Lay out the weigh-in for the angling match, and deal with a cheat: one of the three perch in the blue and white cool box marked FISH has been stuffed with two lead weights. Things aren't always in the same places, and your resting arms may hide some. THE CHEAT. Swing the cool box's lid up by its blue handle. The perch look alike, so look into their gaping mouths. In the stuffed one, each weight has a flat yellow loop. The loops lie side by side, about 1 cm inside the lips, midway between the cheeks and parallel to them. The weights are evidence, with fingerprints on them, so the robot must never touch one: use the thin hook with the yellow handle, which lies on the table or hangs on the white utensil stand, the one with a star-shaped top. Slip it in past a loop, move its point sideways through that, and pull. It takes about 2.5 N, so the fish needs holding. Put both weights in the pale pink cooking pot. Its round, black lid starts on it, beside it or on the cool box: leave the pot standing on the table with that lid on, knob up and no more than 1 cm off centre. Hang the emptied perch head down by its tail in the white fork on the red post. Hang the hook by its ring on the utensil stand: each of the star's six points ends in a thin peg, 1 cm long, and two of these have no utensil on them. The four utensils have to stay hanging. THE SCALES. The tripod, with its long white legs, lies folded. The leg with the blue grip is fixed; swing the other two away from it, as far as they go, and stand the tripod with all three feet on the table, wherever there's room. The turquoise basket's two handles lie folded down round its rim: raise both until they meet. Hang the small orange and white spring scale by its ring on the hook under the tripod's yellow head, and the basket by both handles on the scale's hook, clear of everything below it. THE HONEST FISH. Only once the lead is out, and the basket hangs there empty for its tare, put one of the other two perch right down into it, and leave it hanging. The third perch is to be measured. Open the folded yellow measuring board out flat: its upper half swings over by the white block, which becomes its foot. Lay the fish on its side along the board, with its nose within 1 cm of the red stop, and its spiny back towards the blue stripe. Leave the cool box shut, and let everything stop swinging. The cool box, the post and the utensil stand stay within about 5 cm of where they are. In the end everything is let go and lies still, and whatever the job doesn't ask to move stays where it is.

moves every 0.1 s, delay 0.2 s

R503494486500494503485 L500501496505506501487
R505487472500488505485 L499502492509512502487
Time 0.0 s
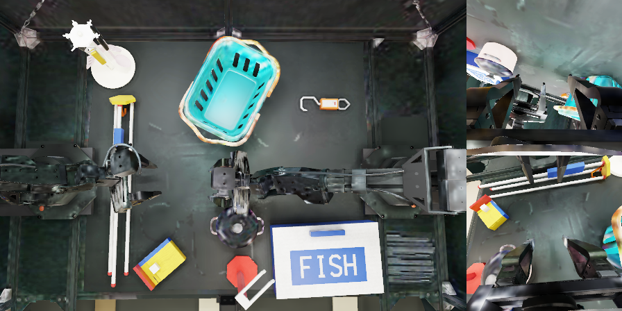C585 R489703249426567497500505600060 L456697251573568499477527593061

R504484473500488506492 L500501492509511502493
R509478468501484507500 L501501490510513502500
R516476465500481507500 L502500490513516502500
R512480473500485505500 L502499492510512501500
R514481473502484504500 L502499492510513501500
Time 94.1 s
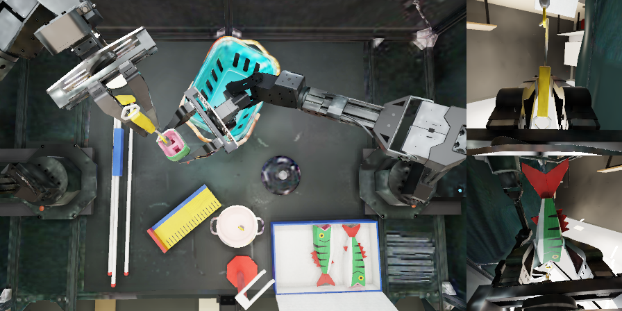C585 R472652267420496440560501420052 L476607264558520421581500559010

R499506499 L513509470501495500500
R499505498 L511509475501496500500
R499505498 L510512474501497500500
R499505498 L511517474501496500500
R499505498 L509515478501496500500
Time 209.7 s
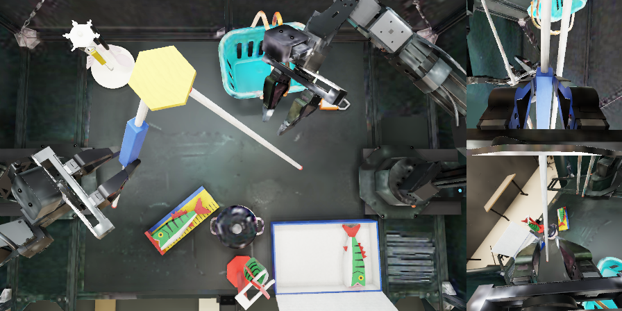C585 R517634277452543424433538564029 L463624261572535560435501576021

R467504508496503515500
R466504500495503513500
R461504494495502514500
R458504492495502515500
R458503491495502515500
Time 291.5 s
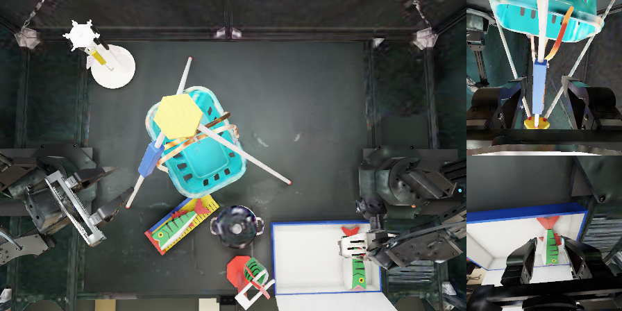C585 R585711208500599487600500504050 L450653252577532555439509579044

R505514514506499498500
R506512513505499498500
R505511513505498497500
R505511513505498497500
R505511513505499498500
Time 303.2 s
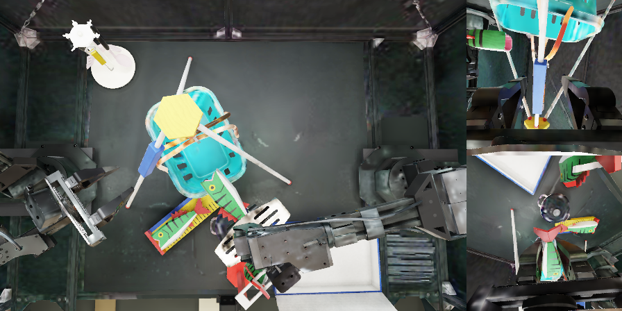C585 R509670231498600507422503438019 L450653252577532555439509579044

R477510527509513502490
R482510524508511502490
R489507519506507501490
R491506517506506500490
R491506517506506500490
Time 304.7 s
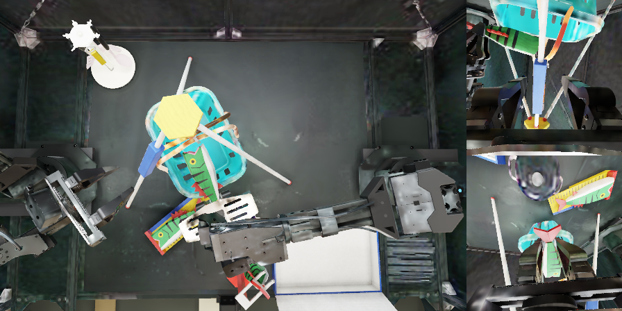C585 R493675241493597524408503462019 L450653252577532555439509579044

R500503511503501499490
R501503511503501499490
R501503511503501499490
R501503511503501498490
R501503511502501498490
R501504511502501498490
R500503510
R500503511503501499490
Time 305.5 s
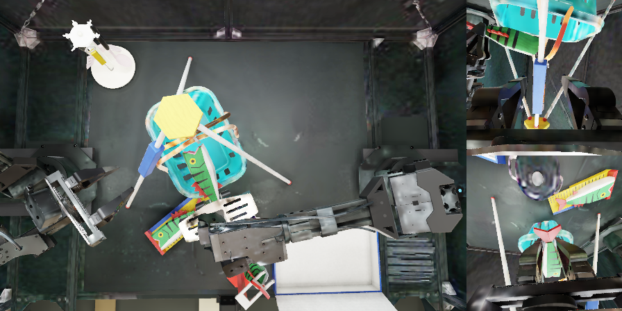C585 R493675241494597524407503462019 L450653252577532555439509579044

R500504510503501499490
R501504510503501499490
R501504510503501499490
R501504510503501498490
R502504510503501498490
R502504510503501498490
R501503510
R501503510
R491507518502498498490
R482510527501494498490
R479514533502495498490
R480516535503497499490
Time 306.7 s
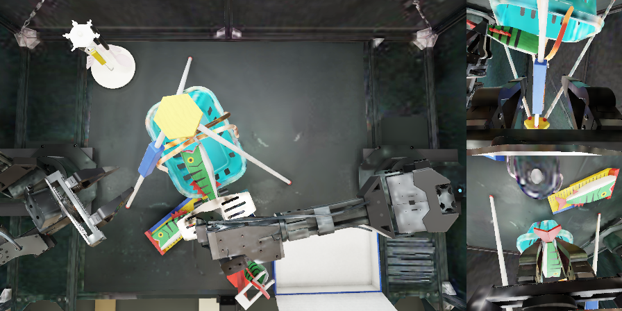C585 R491676243494597524408504460019 L450653252577532555439509579044

R482517533504498500490
R484518532505499501490
R489520531505498501490
R494523530505497501490
R502525526504497500490
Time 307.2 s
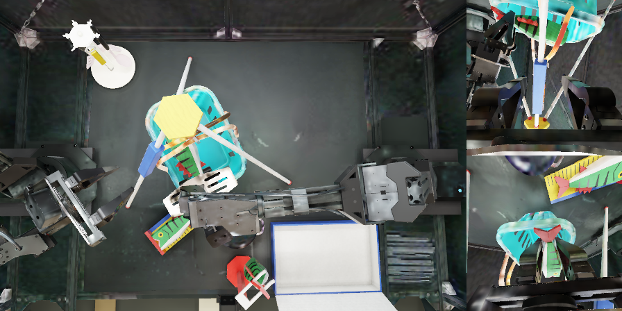C585 R482683255492596526410504456019 L450653252577532555439509579044

R507525521503496499490
R509518516502496498490
R507507512
R508506513
R508507514501498499490
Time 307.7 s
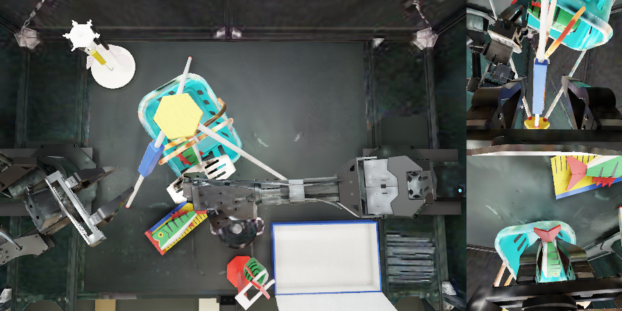C585 R482692261490596528413505451019 L450653252577532555439509579044

R508508514
R508508514
R508509516502499498490
R509511516502499498490
R509511517502499498490
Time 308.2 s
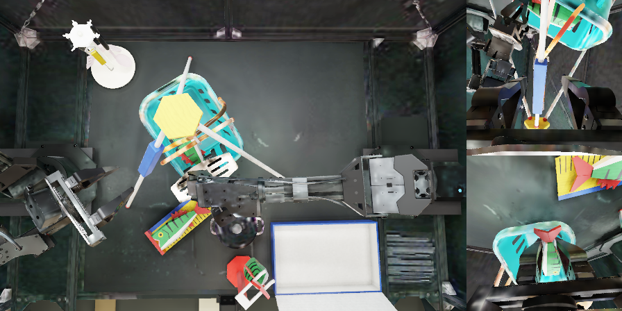C585 R483694261488596527414504448019 L450653252577532555439509579044

R508509517502500497490
R507508516502501497490
R508508516502501497490
R507508516502501497490
R507508516502501497490
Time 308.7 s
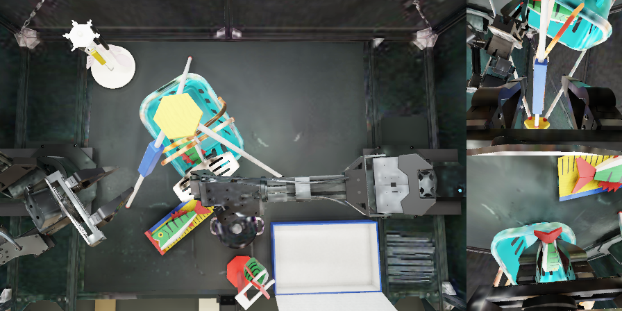C585 R484695261487595527415503447019 L450653252577532555439509579044

R508508516502502497490
R508508516502502496490
R507508516502501497490
R507508516502502497490
R507508516502502497490
R507508516502501497490
R507508516502501497490
R508508516502502496490
R508504516502502497490
R508501516502502497490
R508499516502501497490
R508496516502501497490
R507492515502501498490
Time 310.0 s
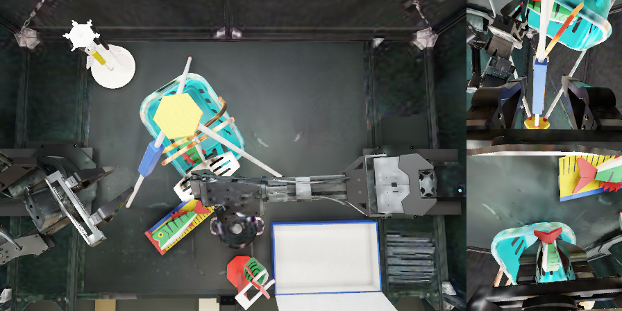C585 R484695262488596527415504447019 L450653252577532555439509579044

R506490514
R504488514
R504486513
R504486513
R504486512
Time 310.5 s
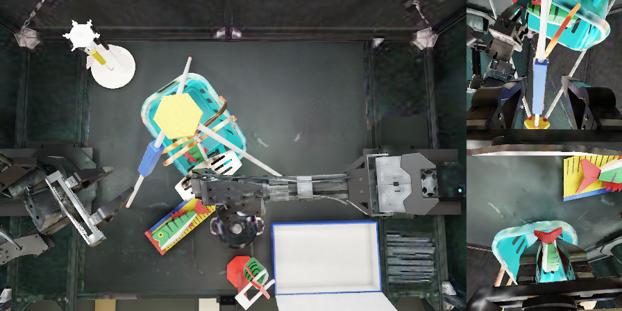C585 R486693262490596527416506447019 L450653252577532555439509579044

R503488511
R502490510
R502492509
R502493509
R502493509
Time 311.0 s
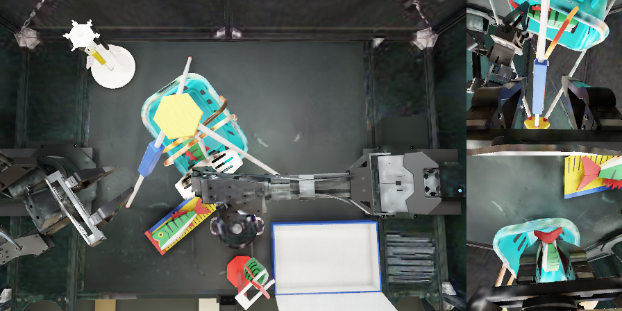C585 R486691263491596527415507447019 L450653252577532555439509579044

R502493509
R502493509
R502493509
R502494508
R501497504
hold
R500499498
R500499498
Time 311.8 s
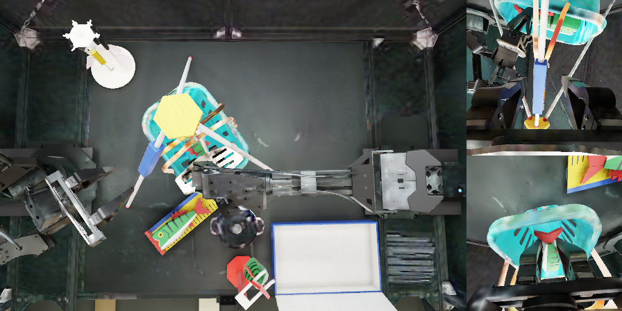C585 R486690266490595528415507448019 L450653252577532555439509579044

R500499498
R500499498
R500499498
R500499498
hold
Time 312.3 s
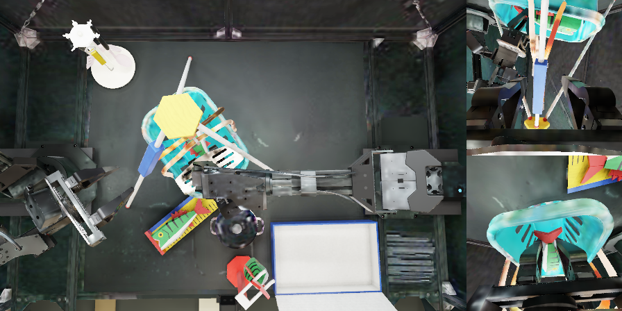C585 R486689266490595529415507448019 L450653252577532555439509579044

hold
hold
hold
hold
hold
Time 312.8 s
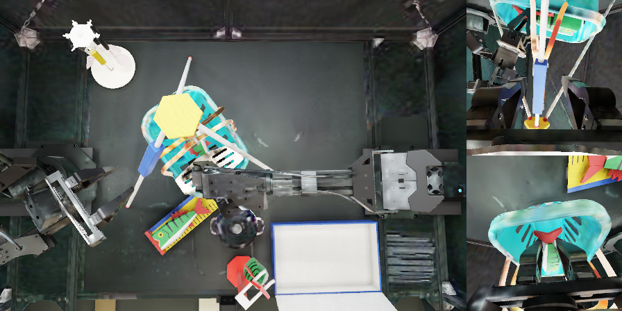C585 R486689266490595529415507448019 L450653252577532555439509579044

hold
hold
hold
hold
hold
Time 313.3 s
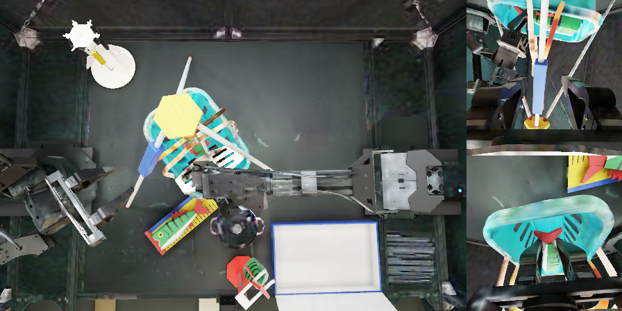C585 R486689266490595529415507448019 L450653252577532555439509579044

hold
hold
hold
hold
hold
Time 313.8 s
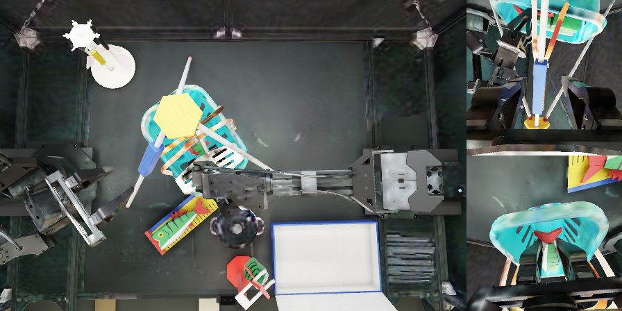C585 R486689266490595529415507448019 L450653252577532555439509579044

hold
hold
hold
hold
hold
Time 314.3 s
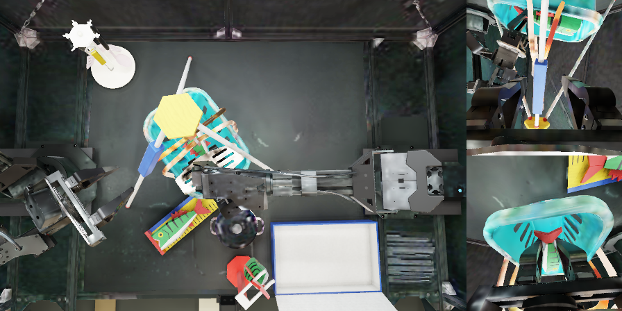C585 R486689266490595529415507448019 L450653252577532555439509579044

hold
hold
hold
hold
hold
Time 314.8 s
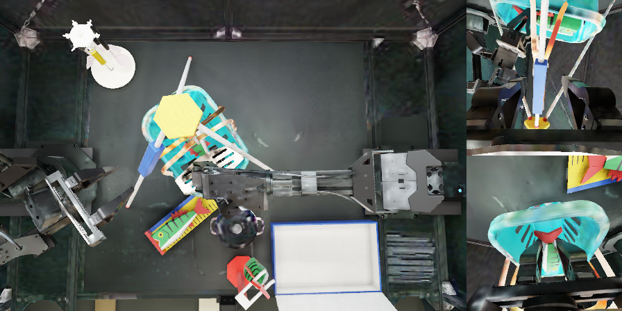C585 R486689266490595529415507448019 L450653252577532555439509579044

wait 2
R500509500499500500490
R500518501498499500490
R501526501498498500490
R501529503498498499490
R501522504
R501522504498499498490
R502524505
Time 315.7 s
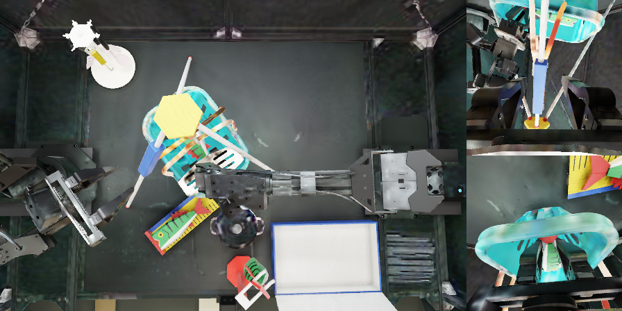C585 R486695265488596526417505445019 L450653252577532555439509579044

R503525507
R503524506
R502522506499500498490
R503521506
R503521506
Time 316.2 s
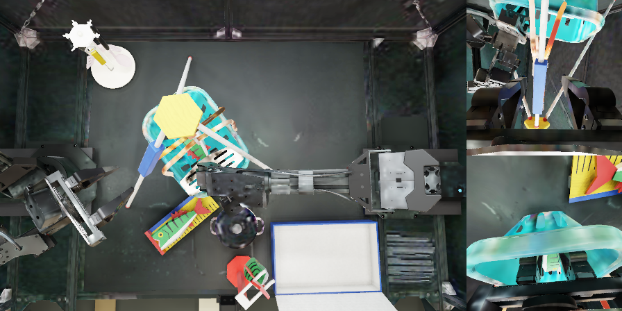C585 R486700265487596525418504443019 L450653252577532555439509579044

R503521506499501497490
R503521506499500497490
R503519506499501497490
R503515506499501497490
R503513506
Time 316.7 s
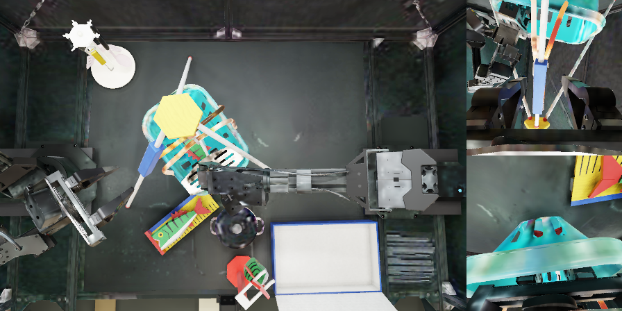C585 R486704265487596524418503442019 L450653252577532555439509579044

R503513505
R503512506
R503512505
R503512505
R503512505
R503512505
R503512505
R502512505
R502512505
R502509504
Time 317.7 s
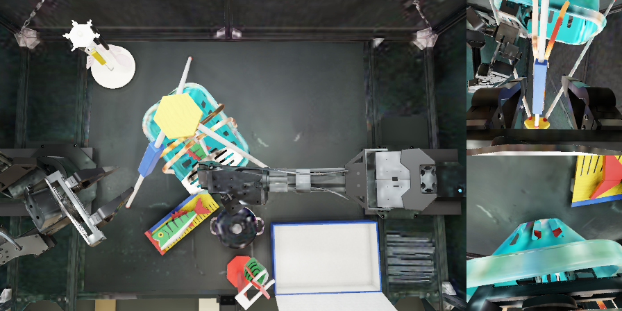C585 R487705265488596523418503442019 L450653252577532555439509579044

R502508503
R502508503
R501505502
R501505501
R501505501
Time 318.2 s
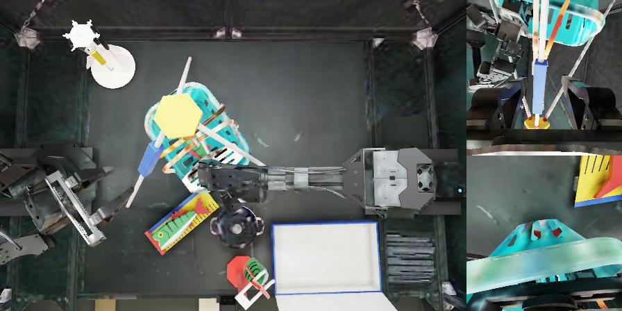C585 R487706266489597523418504443019 L450653252577532555439509579044

R501504501
R501503501
R501503501
R500503501
R500502501
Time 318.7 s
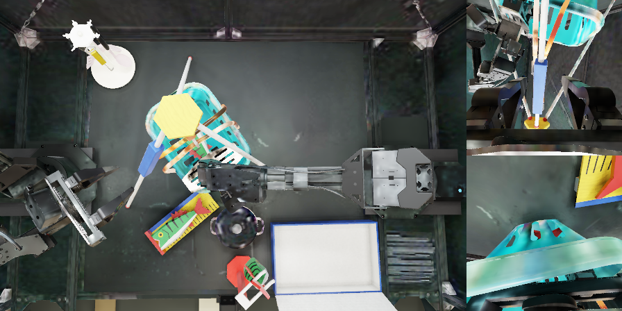C585 R487706266489597523418504443019 L450653252577532555439509579044

hold
hold
hold
R500501499500500500526
R500500499500500500526
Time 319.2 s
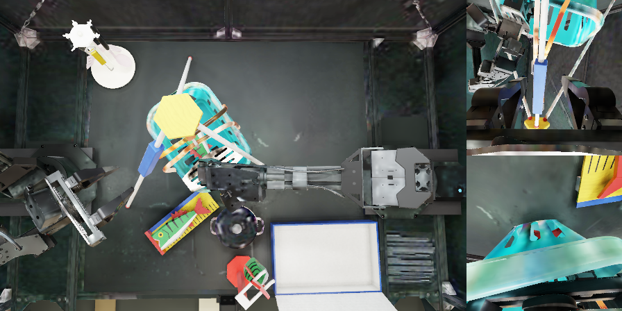C585 R487707266490597523418505443019 L450653252577532555439509579044

R500500500500500500518
hold
hold
hold
hold
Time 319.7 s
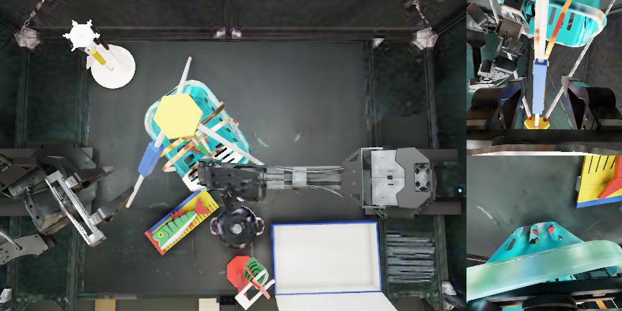C585 R487707266490597523418505443043 L450653252577532555439509579044

R499490496503500502500
R498481491506501503500
R497473486508501504500
R496466481508500505500
R492459481506499506500
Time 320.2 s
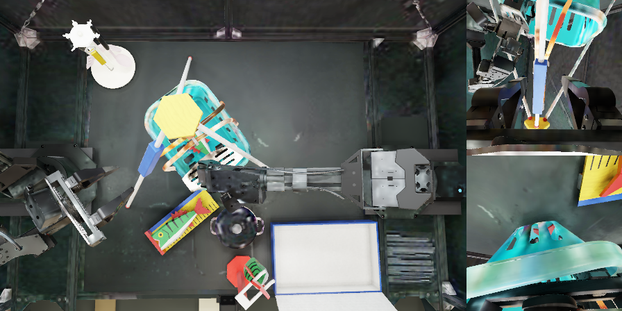C585 R487705266490595529417508445043 L450653252577532555439509579044

R489455483505500506500
R489454484504501505500
R489454482502502505500
R495458474499502503500
R500462467497502502500
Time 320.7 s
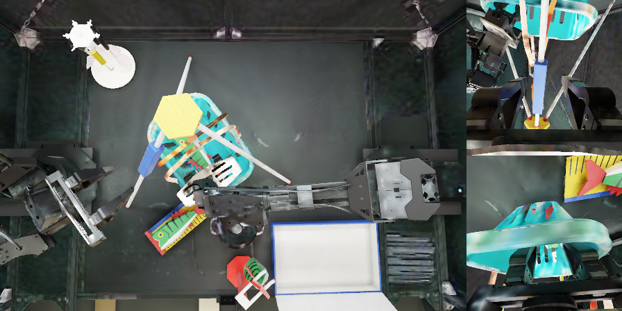C585 R484692259487593535416509446043 L450653252577532555439509579044

R505465462496502500500
R508466459495502500500
R513464456493500500500
R517462455491498500500
R513453454491499509500
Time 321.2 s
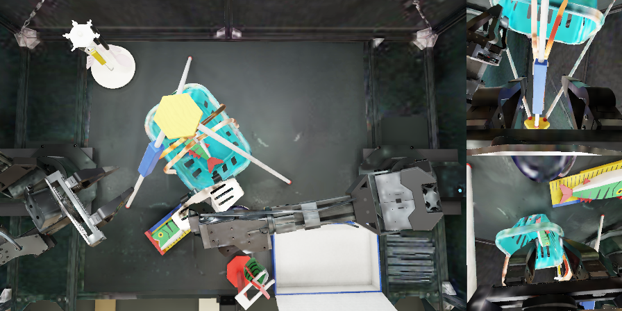C585 R487681245491595531415509448043 L450653252577532555439509579044

R508447455491501518500
R508446452492502523500
R512450450492503523500
R515459453493503519500
R517466458495503517500
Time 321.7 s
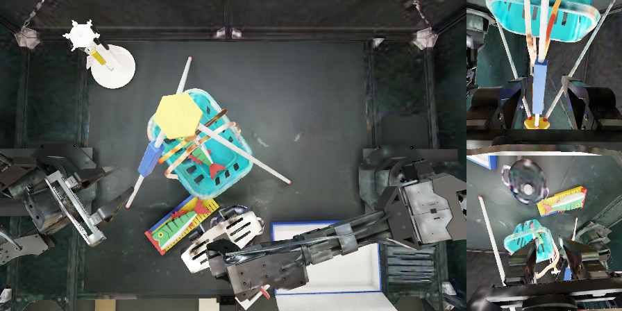C585 R491663226472594520414485451043 L450653252577532555439509579044

R517471463496504515500
R513479474497502510500
R514481474497502510500
R517481472496504511500
R521479464495504513500
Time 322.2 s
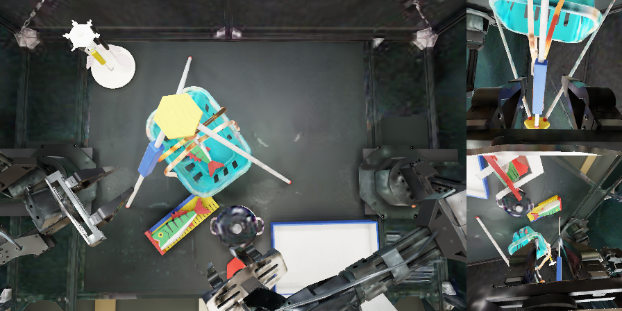C585 R497655212457589517416467457043 L450653252577532555439509579044

R517483471496502510500
R517485473497502509500
R519486473496504510500
R523484467496504512500
R518487473497501509500
